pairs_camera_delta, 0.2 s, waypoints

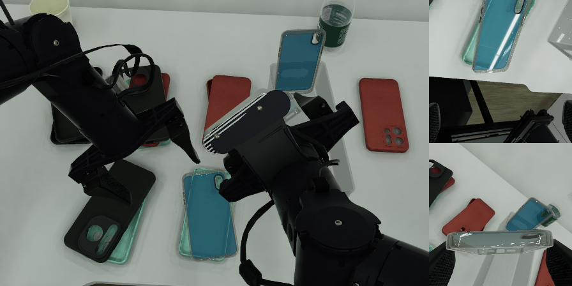R 64 -23 512, -9 -48 87, 81 -55 -21, 74. L -73 39 576, 47 60 65, 84 -52 -13, 99. Camera 691, 0 -50 -86

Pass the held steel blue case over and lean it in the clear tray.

R: position x=+27 y=-46 z=+30 rotation rx=-10.1 ry=+3.0 rz=+13.4 grip=-10 | L: position x=+6 y=+10 z=+28 rotation rx=+6.0 ry=-9.3 rz=+10.1 grip=+1
